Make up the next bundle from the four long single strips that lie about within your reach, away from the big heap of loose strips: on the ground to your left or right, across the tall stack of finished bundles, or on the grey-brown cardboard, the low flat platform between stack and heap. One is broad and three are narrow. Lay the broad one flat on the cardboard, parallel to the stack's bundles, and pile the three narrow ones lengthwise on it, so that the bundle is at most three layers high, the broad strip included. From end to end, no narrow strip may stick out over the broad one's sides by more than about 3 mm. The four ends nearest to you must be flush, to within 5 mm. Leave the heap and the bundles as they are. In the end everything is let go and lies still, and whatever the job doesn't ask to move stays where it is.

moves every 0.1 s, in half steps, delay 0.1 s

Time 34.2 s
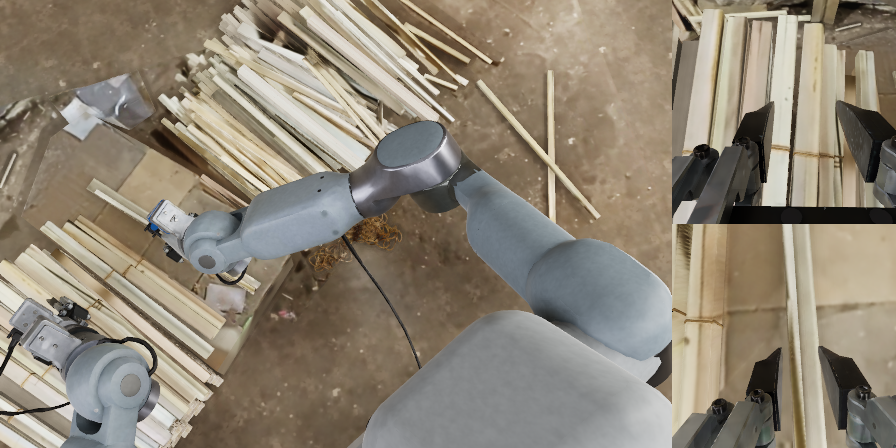C574 R424821345456586527553500585035e538719341 L386764295439570537552500585041e428717177

R616466504499506502525
R631464498499504502514
R630462495499504502506
R630460492499504502500e633494520
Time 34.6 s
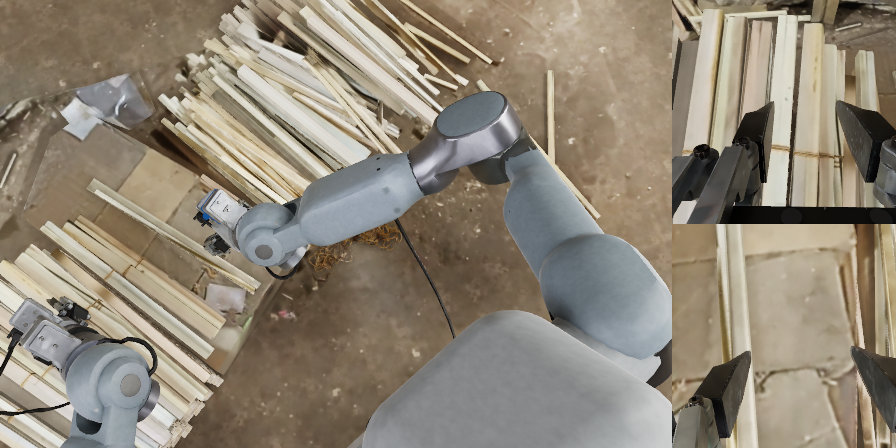C574 R448816348458586530558500582068e560717350 L386764295439570537552500585041e428717177

R633462495499504502500e639492510
R630464495496504502500
R629462499499506502500
R628460504499506502500
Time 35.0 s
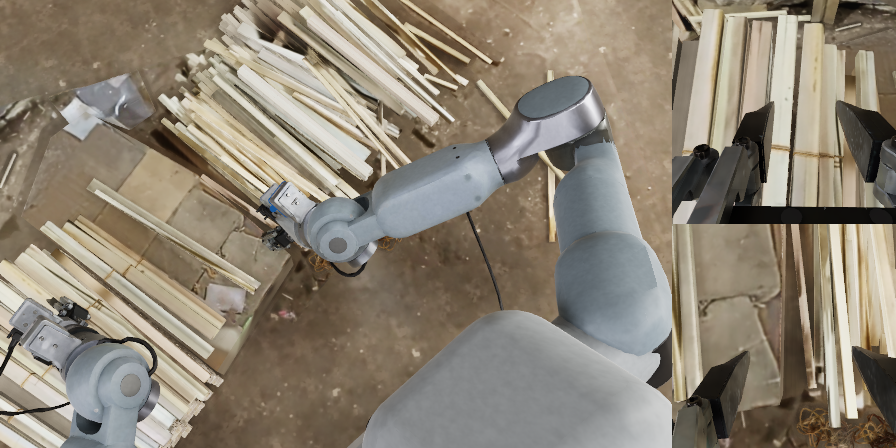C574 R476809349459586531561500579069e587713353 L386764295439570537552500585041e428717177

R632462499499504502500
R634464500500504500500e632444473
R633466497500506500500e627436464
R631464501499506502500
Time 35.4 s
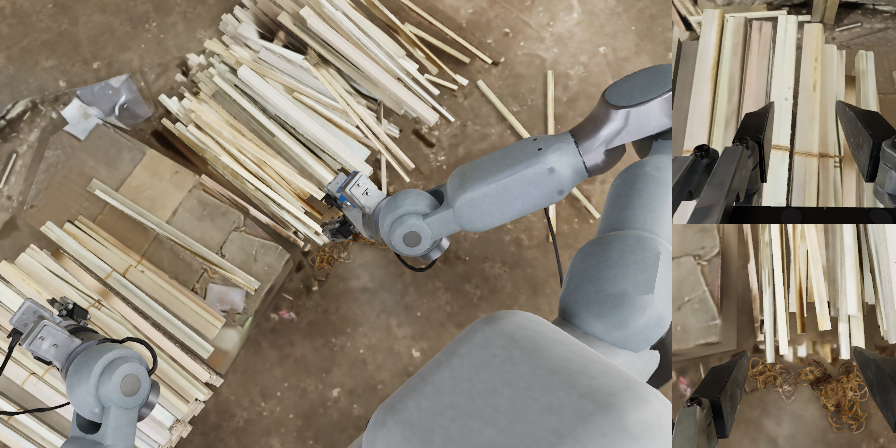C574 R504802351461586534565499576069e612701350 L386764295439570537552500585041e428717177

R633462505499506502500
R636466504498506499500
R635470501498506499500
R637476503500506500500
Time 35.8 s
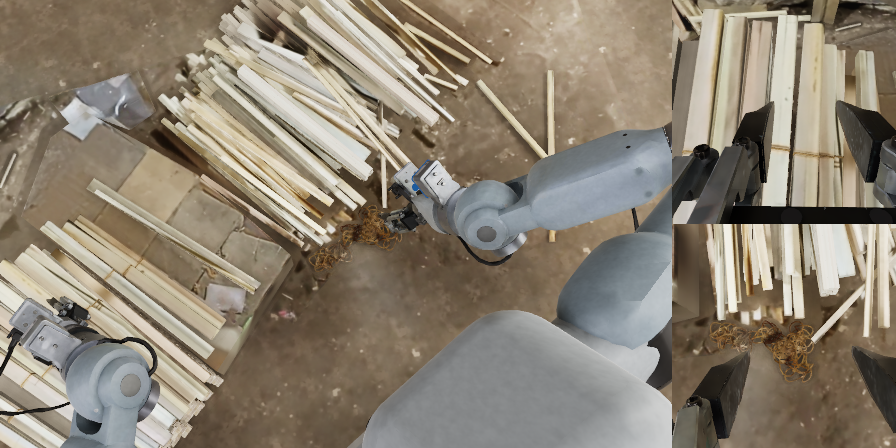C574 R531795353462585535568500573069e633681341 L386764295439570537552500585041e428717177

R641484504500506500500
R646496505498506499500
R647504506498508499500
R650514508500508497500e500414472
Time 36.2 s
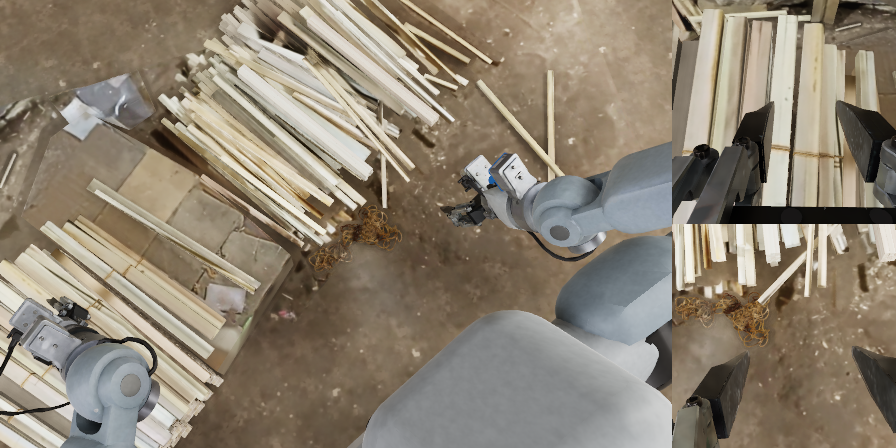C574 R562791355462585537572502570069e644656328 L386764295439570537552500585041e428717177

R650522508498508496500e489432488
R649534510499506494500
R648540512501506496500
R647552509500506497500
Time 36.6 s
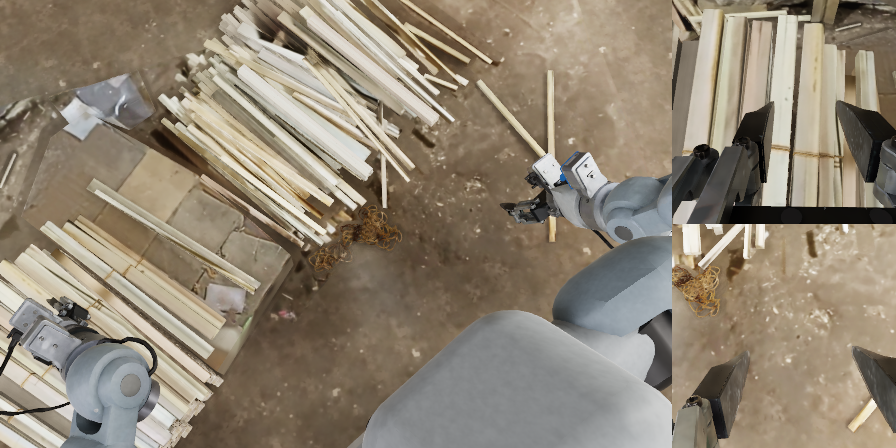C574 R586795357464585539575501566069e644646325 L386764295439570537552500585041e428717177

R646558510500508497500
R630558508498506496500
R614554505498504496500
R579538507
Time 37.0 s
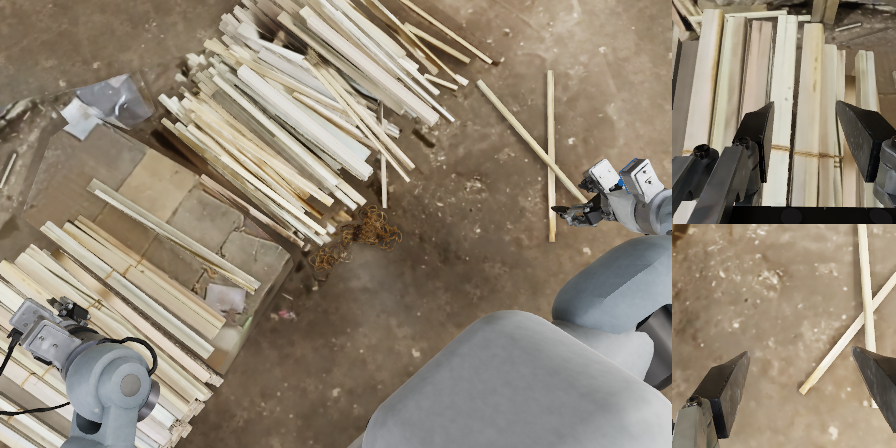C574 R612805359466585540578502563069e643650328 L386764295439570537552500585041e428717177

R553526502
R522510502
R508504499
hold
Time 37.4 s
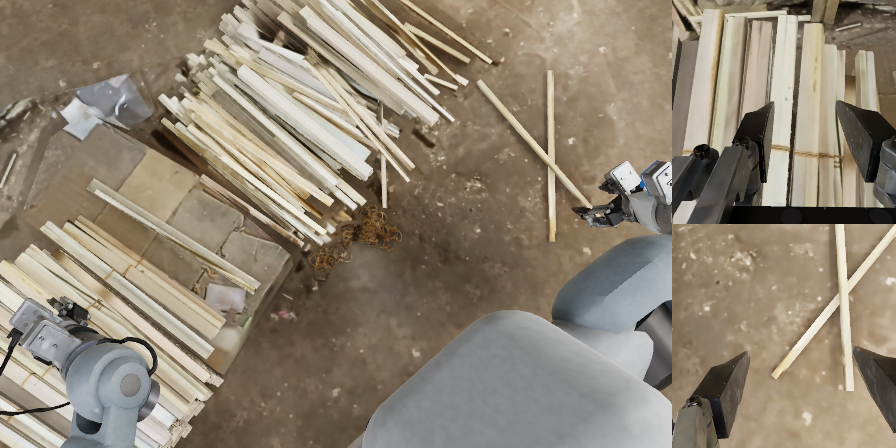C574 R621810359468586540578501562069e642654330 L386764295439570537552500585041e428717177

hold
R497514516500502500460
R495526532500502500460
R485546563502500501468
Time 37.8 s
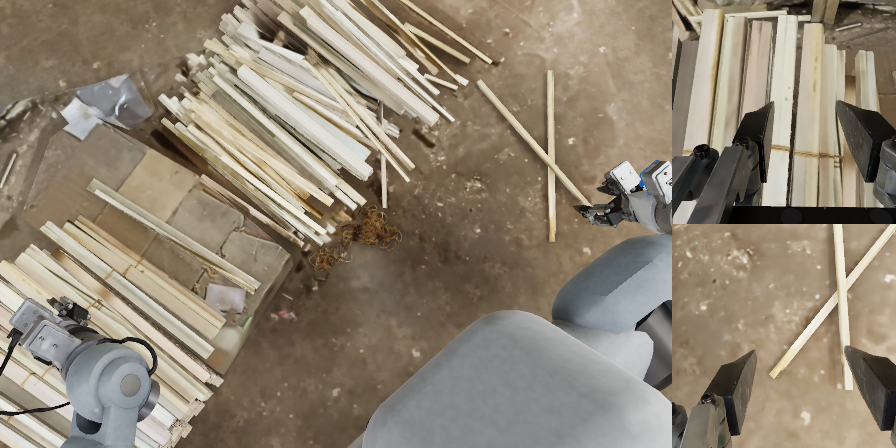C574 R621812360468586540579501561050e642656331 L386764295439570537552500585041e428717177

R482560589503500500487
R481566603
R484564605503502500500
R488566606
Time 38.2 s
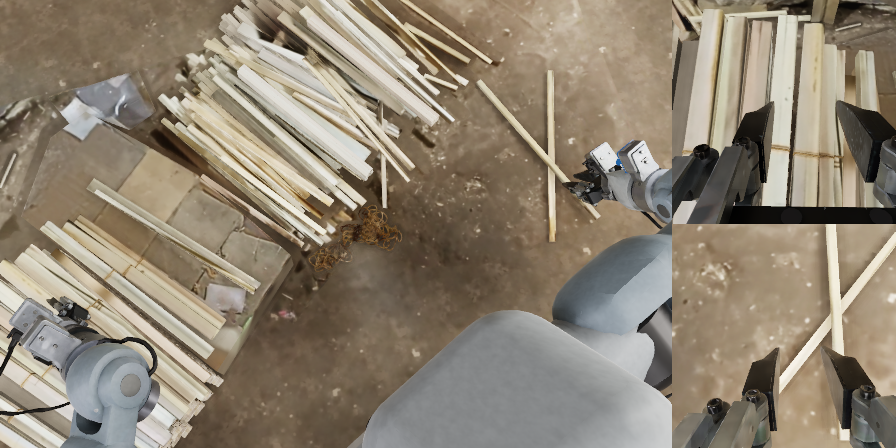C574 R618824375469586540579501561029e640669335 L386764295439570537552500585041e428717177

R486566607504502501500
R488558598
R491552588
R497534564501502498500
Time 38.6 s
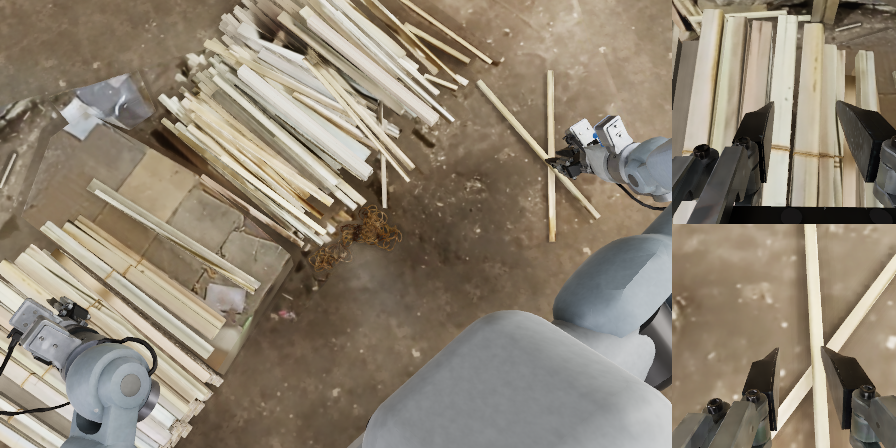C574 R615839395469586541580501560029e635685339 L386764295439570537552500585041e428717177

R498520544
R500506523
R497500510
R496498505
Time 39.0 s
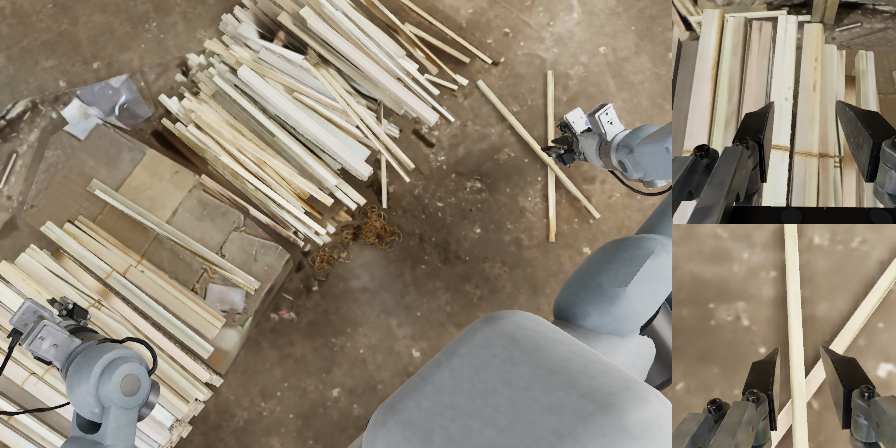C574 R615841400470586541581500559029e632690340 L386764295439570537552500585041e428717177

R496498505
R496498505
R497500503
hold
hold
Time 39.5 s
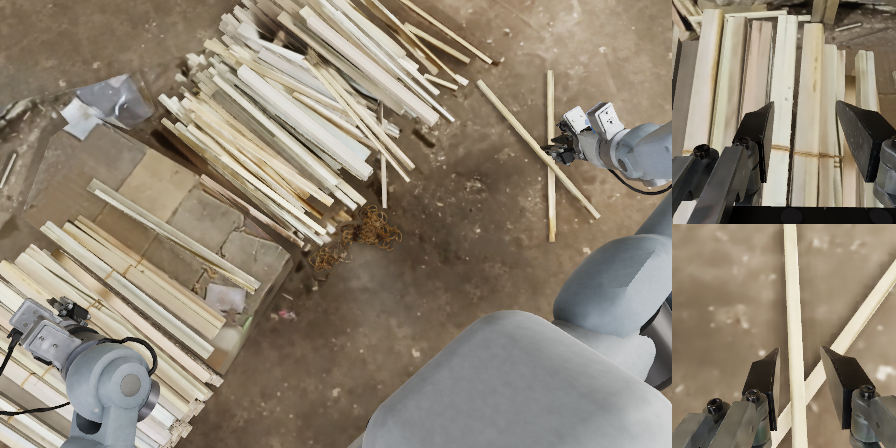C574 R615841400470586541581500559029e632690340 L386764295439570537552500585041e428717177

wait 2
R496508502
R493516505
R490532510497502497500
R490544512
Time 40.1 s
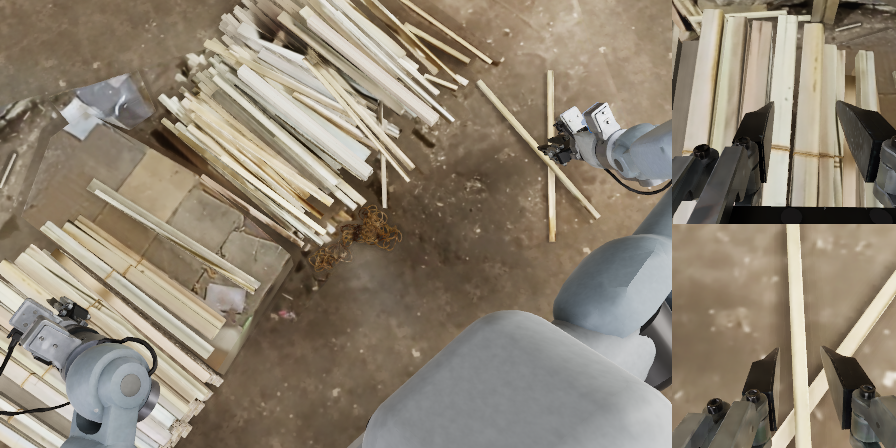C574 R614844401470586541581500559029e631693341 L386764295439570537552500585041e428717177

R491538511
R501530506498500499500
R509520502
R506512502
